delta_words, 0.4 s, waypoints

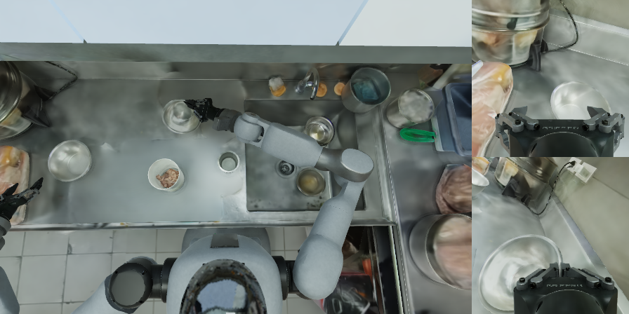R -161 981 433, -79 36 50, 24 -57 79, 5. L -704 992 126, -1 62 78, 96 -21 18, 101. Camera 1147, 3 98 21, 100 -3 0

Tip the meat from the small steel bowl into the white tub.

R right 49 down 78 away 36 tipnear 28 cw 12 tipleft 1 close 5 L right 0 open 1
